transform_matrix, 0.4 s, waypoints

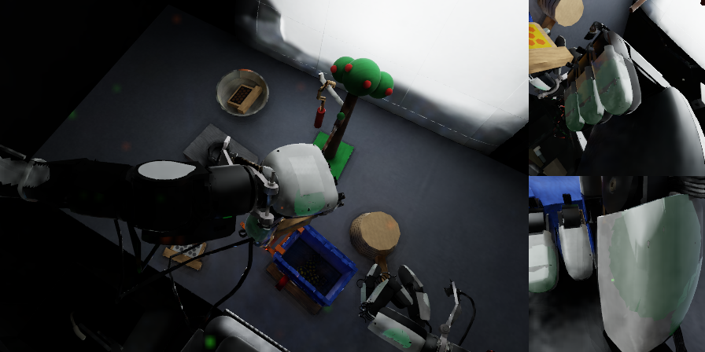R 374 -156 49, 67 31 -68, 43 -90 1, 32, tips 34 100 73, 35 44 78, 22 75 8, 38 73 -4, 53 71 -16. L 322 45 223, -25 -36 -90, 82 -58 0, 83, tips 22 -126 81, 23 -19 85, 19 -74 16, 36 -73 4, 52 -73 -8. Camera 186 16 740, 32 19 -93, 51 -86 0
right matrix: 0.609 0.432 0.666 0.374 0.297 -0.902 0.313 -0.156 0.736 0.007 -0.677 0.049; gripper: 0.032; thumb: 0.034 0.100 0.073; index: 0.035 0.044 0.078; middle: 0.022 0.075 0.008; ring: 0.038 0.073 -0.004; little: 0.053 0.071 -0.016
left matrix: 0.520 0.815 -0.253 0.322 0.733 -0.579 -0.358 0.045 -0.438 0.000 -0.899 0.223; gripper: 0.083; thumb: 0.022 -0.126 0.081; index: 0.023 -0.019 0.085; middle: 0.019 -0.074 0.016; ring: 0.036 -0.073 0.004; little: 0.052 -0.073 -0.008

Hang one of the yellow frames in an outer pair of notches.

right matrix: 0.611 0.437 0.660 0.372 0.300 -0.900 0.317 -0.154 0.732 0.005 -0.681 0.048; gripper: 0.038; index: 0.035 0.045 0.078
left matrix: 0.691 0.628 -0.358 0.311 0.559 -0.779 -0.286 -0.004 -0.458 -0.002 -0.889 0.174; gripper: 0.066
